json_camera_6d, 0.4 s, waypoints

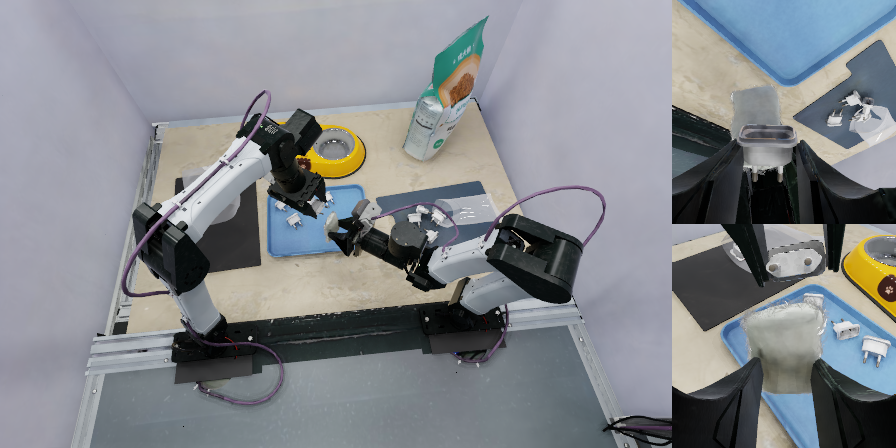R -5 11 847, -86 -43 27, 51 -76 40, 34. L -48 -43 814, 16 36 92, 52 -82 23, 36. Camera 889, -2 -49 -87
{"right": {"position": [-0.005, 0.011, 0.847], "rotation": [-0.035, -0.486, -0.873, 0.510, -0.760, 0.403], "gripper": 0.034}, "left": {"position": [-0.048, -0.043, 0.814], "rotation": [-0.840, -0.437, 0.321, 0.517, -0.824, 0.231], "gripper": 0.036}}

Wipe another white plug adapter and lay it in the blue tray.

{"right": {"position": [-0.005, 0.011, 0.847], "rotation": [-0.033, -0.485, -0.874, 0.510, -0.760, 0.403], "gripper": 0.000}, "left": {"position": [-0.048, -0.041, 0.810], "rotation": [-0.852, -0.403, 0.334, 0.493, -0.831, 0.257], "gripper": 0.000}}
